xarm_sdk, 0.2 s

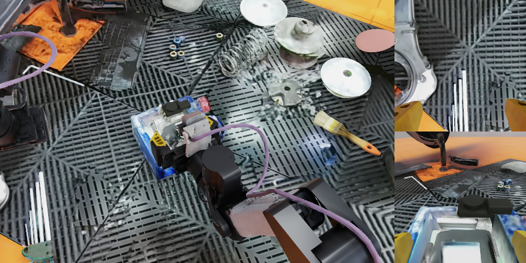R 490 -29 102, 89 44 -13, 44 -90 -1, 86. L 419 269 192, 38 11 -92, 26 -97 -1, 73. Camera 5 -12 854, 54 -7 -84, -4 -100 5
right.set_servo_cartesian([490.3, -29.3, 102.1, -177.0, -82.8, 23.5])
right.set_gripper_position(776)
left.set_servo_cartesian([418.8, 268.5, 192.2, -179.6, -23.3, 14.8])
left.set_gripper_position(658)

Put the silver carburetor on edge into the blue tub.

right.set_servo_cartesian([489.2, -29.1, 96.8, -178.1, -81.3, 24.6])
right.set_gripper_position(850)
left.set_servo_cartesian([418.8, 268.5, 192.3, -179.7, -23.2, 14.7])
